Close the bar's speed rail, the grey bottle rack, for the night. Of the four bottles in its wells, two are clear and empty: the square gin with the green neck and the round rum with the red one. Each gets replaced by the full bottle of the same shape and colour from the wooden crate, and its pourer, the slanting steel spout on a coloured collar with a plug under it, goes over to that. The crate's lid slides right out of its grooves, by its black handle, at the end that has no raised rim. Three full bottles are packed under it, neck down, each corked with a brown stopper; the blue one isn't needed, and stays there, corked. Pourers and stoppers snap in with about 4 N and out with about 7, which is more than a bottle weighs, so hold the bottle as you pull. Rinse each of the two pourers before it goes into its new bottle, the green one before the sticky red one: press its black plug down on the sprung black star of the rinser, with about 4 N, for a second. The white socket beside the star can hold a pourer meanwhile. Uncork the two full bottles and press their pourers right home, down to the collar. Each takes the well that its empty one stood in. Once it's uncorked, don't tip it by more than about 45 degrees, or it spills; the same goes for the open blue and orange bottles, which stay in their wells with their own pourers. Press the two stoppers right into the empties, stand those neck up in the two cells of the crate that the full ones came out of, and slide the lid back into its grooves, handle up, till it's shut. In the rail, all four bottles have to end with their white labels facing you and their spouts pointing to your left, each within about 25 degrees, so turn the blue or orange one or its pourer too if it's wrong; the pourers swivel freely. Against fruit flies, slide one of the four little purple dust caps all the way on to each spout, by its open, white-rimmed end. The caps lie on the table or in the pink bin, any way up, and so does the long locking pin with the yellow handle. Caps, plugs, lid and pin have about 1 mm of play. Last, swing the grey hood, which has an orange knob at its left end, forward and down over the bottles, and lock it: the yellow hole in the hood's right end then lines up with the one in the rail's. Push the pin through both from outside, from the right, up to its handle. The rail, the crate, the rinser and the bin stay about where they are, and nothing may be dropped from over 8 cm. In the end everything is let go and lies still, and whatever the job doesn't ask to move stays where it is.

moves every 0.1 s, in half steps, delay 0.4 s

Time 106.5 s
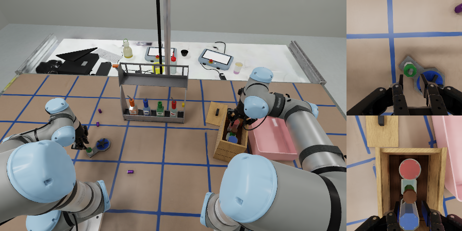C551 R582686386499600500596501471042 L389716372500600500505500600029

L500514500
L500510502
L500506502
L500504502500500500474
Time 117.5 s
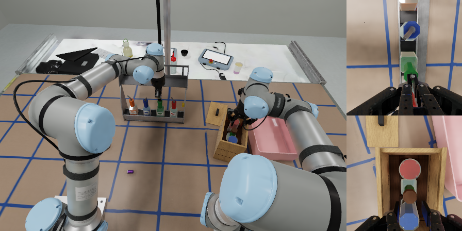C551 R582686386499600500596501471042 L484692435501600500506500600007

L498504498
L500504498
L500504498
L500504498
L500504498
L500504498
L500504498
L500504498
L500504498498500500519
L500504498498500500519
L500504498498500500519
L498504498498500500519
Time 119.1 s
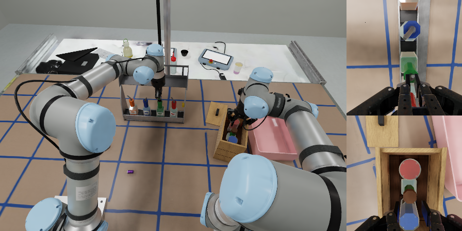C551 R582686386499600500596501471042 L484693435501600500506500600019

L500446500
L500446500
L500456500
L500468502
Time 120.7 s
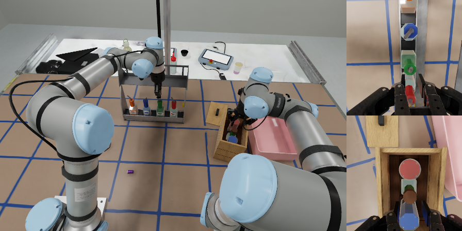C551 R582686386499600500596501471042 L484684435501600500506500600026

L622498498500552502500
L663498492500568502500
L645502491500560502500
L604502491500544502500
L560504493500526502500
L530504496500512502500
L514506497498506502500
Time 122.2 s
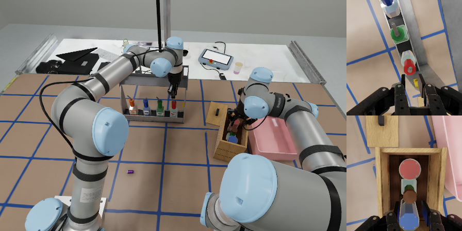C551 R582686386499600500596501471042 L505684434499600500536500593026

R496502503
R492504514505496495500
R483506532512492490500
R469508553521488484500
R454510570531484478500
R434506585538482473500 L502496500
R416500595546480471500
R398490596553478470500
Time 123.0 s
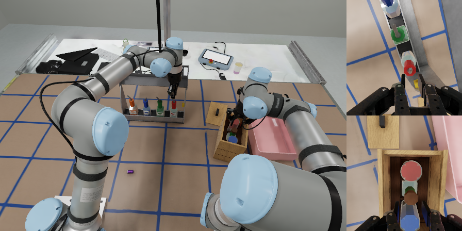C551 R582686387500600502596500472042 L505684434499600500536501593026

R381480593558478473500
R367470582563478476500
R358460569564480482500
R357454551563482486500
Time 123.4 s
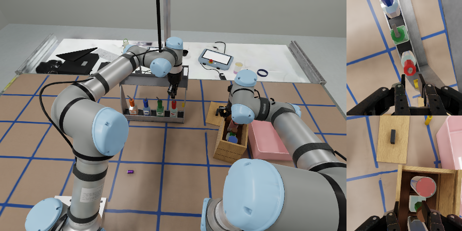C551 R575687397510598518597494479042 L505684434499600500536500593026

R362452536557484491500
R375452519552486494500
R396458509542490498500
R423468502531492500500
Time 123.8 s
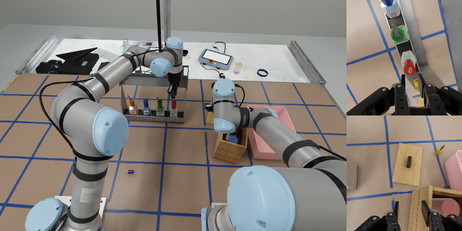C551 R562685407517590540598488485042 L505684434499600500536500593026

R449480499520496500500
R471490497512498500500
R484496499
R492500499
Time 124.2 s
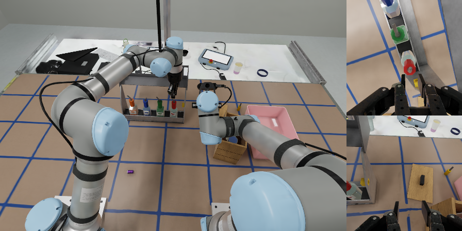C551 R545678411517576562599488488042 L505684434500600500536500593026

R496500499
hold
hold
R496504503
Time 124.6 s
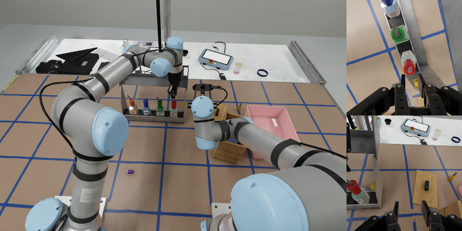C551 R540676411516572568599488489042 L505684434500600500536500593026

R486512515502498502500
R471522532506498501500
R452536550513496502500
R433550565519496503500
R414566573523494504500
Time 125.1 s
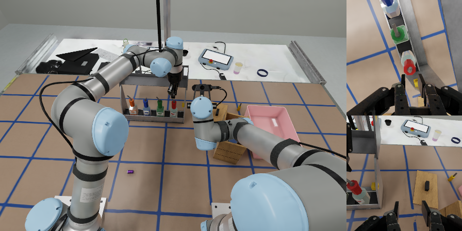C551 R540676411516572568599488489042 L505684434500600500536500593026

R400584574525494505500
R388598567527494505500
R382610556530494507500
R382618542530494509500
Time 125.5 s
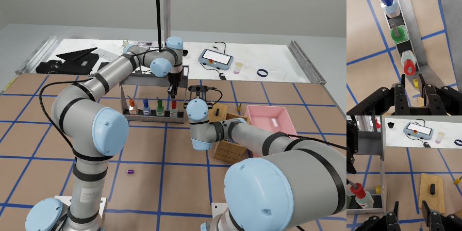C551 R535680416515569571599489490042 L505684434500600500536500593026

R387620525530494509500
R396618511526494509500
R410608498524494510500
R429590491520496509500
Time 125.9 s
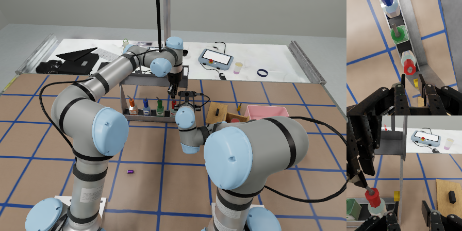C551 R522692425512560579599493491042 L505684434500600500536500593026

R449568489516496507500
R468544492509498504500
R481526495
R490512500
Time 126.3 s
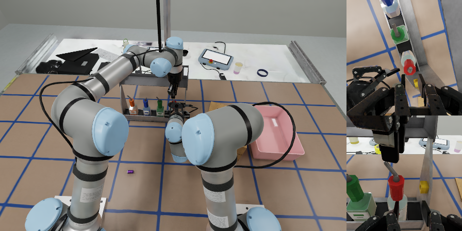C551 R509706427507551585600497493042 L505684434500600500536500593026

R496504501
hold
hold
hold
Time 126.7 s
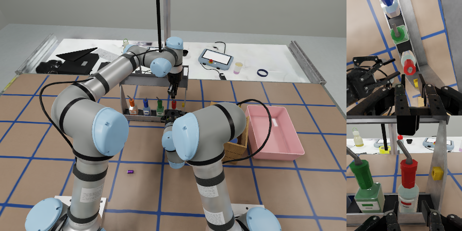C551 R504712425505547588600500494042 L505684434499600500536500593026

R500506512500500500516 L500510500500496500500
R502510522500500500516 L500520500500492500500
R504516530500500500516 L500530500500492500500
R505520536500500500516 L500536500500492500500
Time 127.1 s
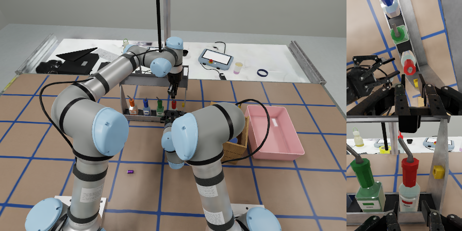C551 R504713425505547588600500494042 L505684434499600500536500593026

R505522540500500500506 L500540500500494500500
R503522540 L500540500
R504522542 L500534500
R504522542 L500528500
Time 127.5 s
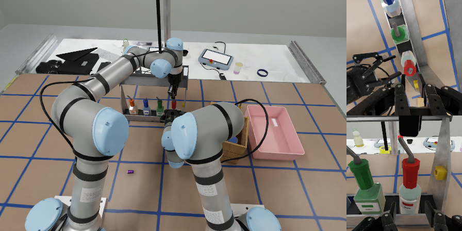C551 R504714427505547588600500494056 L505686434499600500534500594026

R504518534 L500520500
R503514526 L500514500
R503510518 L500510500
R502508512 L500506500
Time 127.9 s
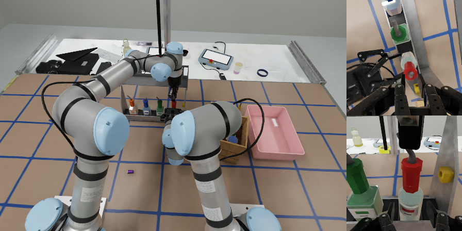C551 R504716431505547588600500494058 L505690434499600500532500595026

R501506508 L500504500500500500475
R503504506 L500502500500500500475
R503502504500500500460 L500502500500500500475
R502502502500500500460
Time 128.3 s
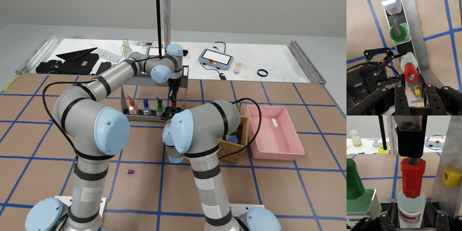C551 R504718435505547588600500494058 L505692434499600500532500595026

R502502502500500500460 L500502500500500500485
L500500500500500500493
R500500502500500500460 L500492500500500500493
R500500500500500500460 L500486498500500500493
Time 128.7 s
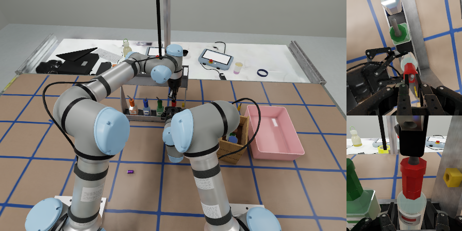C551 R504718436505547588600500494058 L505692434499600500532500595011

R500500500500500500460 L500478498
R500500500500500500460 L500470498
L500460500
L502452500
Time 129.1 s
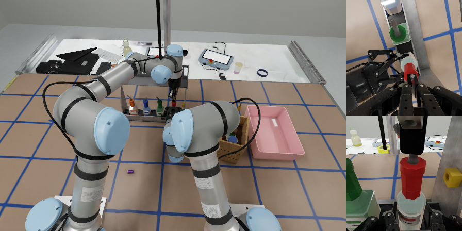C551 R505718436505547588600500494046 L505692434499600500532500595007

L502446500
L500444500
R500500500500500500514 L497444496
R500500500500500500512 L497444492
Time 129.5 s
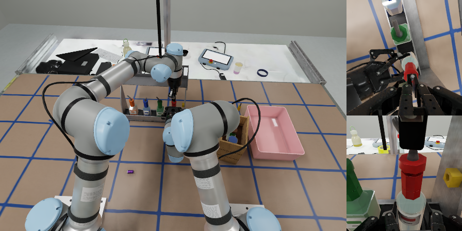C551 R504718436505547588600500494046 L505690434499600499532501595007

R500500500500500500512 L492446487
R500500500500500500512 L488448482
R500500500500500500512 L486450478
L483452477
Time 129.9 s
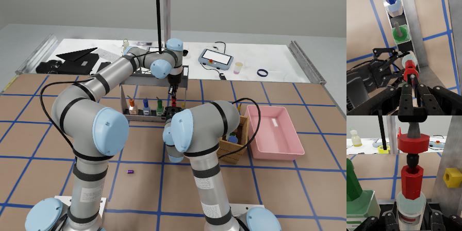C551 R504718436505547588600500494046 L505685434499600499532501595007

R498492490 L481456473
R499484482 L481456473
R499474474 L481456473
R496466468 L481458473
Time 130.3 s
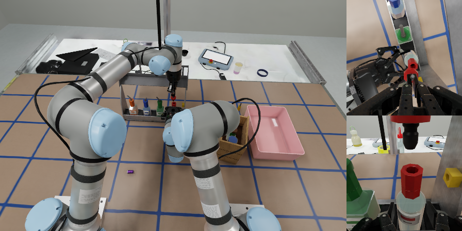C551 R505718436505547588600500494058 L504679432499600500532501595007

R496466470 L486466478
R497468472 L491476485
R498472476 L494482491
R496476480 L497488494
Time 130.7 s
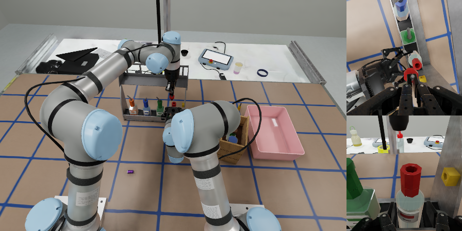C551 R505718435505547588600500494058 L502675429499600500532501595007

R497478482 L497490496
R497480484 L498492498
R497482484 L500494498
R497482486 L500496500
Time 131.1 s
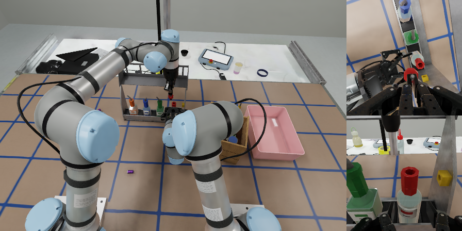C551 R505714432505547588600500494058 L500672427499600500532501595007

R497484486
R498484488
R498486490
R499488492
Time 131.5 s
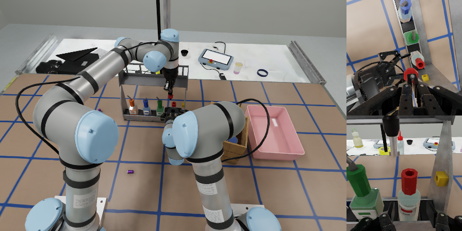C551 R504712430505547588600500494058 L500671427499600500532500595007

R499488492
R497490492
R497490492
R497490492
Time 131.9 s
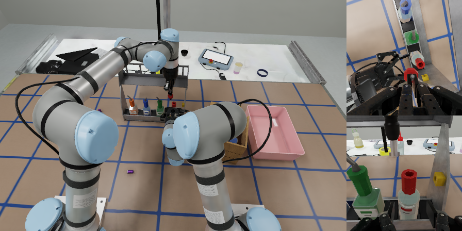C551 R504711428505547588600500494058 L500671427499600500532500595007

R499490492
R499488492
R499488492
R499488492
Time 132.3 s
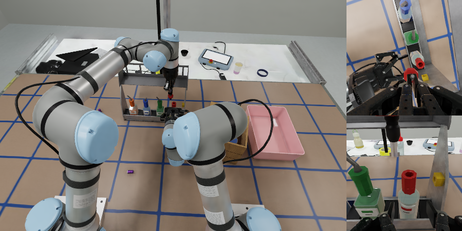C551 R504710428505547588600500494058 L500671427500600500532500595007

R497490492
R497490492
R497490494
R497492496
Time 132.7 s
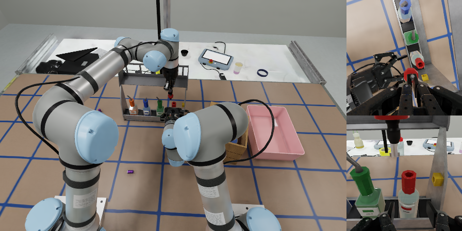C551 R504709427505547588600500494058 L500671427500600500532500595007

R499494496
R500494498
R500494498
R498494498
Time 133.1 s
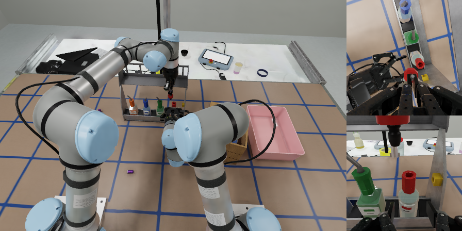C551 R504709426505547588600500494058 L500671427499600500532500595007

R498496498
hold
hold
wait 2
R502488500
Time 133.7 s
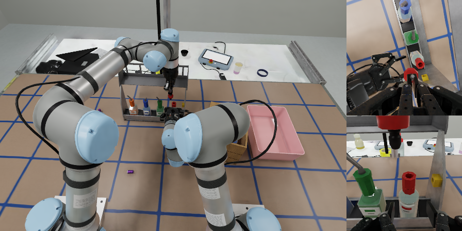C551 R504708426505547588600500494058 L500671427499600500532500595007

R505452493
R510400480
R519346460
R529302438
R541276413
R550274395
R556290384
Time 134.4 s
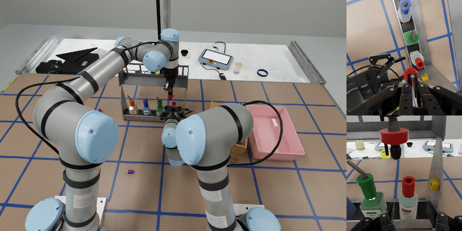C551 R504705425505547588600500494058 L500671427499600500532500595007

R555324388
R546370406
R531418435
R519454460
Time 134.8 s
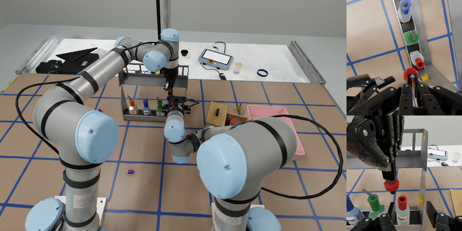C551 R508680418505547588600500494058 L500671427499600500532500595007

R510478480
R504492491
R503498495
R502500498
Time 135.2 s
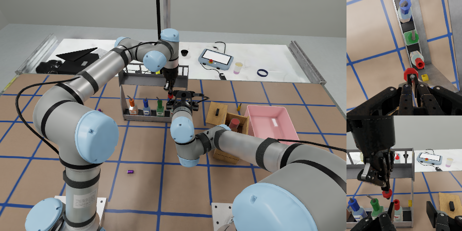C551 R514659405505547588600500494058 L500671427499600500532500595007

hold
R503502504
R510510512496500499500
R525520526489502496500
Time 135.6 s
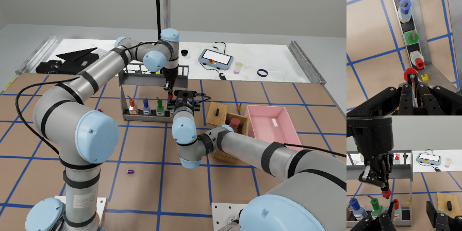C551 R515657403505547588600500494058 L500671427499600500532500595007

R544534541480504491500
R565546553472506489500
R587560561461508487500
R608570565453510488500
R629578561447512489500
R646582554441514491500
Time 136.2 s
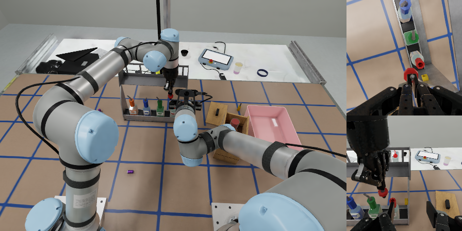C551 R517660405506550586600498494058 L500671427499600500532500595007

R663584543436516496500
R672584527433518500500
R678580508430520505500
R679572489431522511500
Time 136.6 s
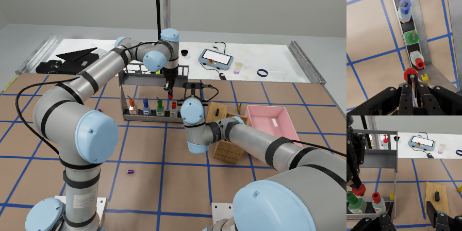C551 R529668412513565575599492491058 L500671427499600500532500595007

R673564470432522517500
R665552455435522522500
R652540443440522525500
R637528436444522529500
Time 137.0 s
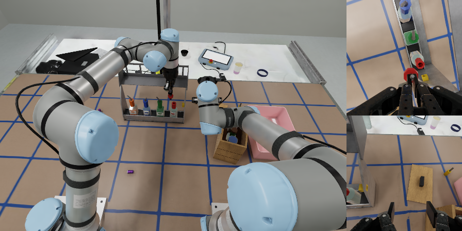C551 R547677416518580557598487487058 L500671427499600500532500595007

R619518431450522528500
R599508433456522528500
R580502438464520525500
R562498450471516522500
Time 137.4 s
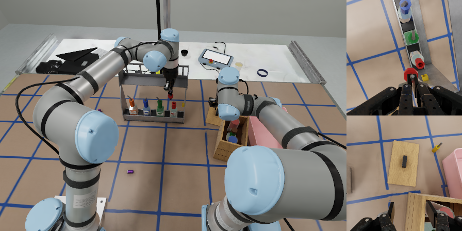C551 R570685412515595527598490480058 L500671427499600500532500595007

R544496463481512516500
R529498478488508510500
R516498489493504507500
R509500496
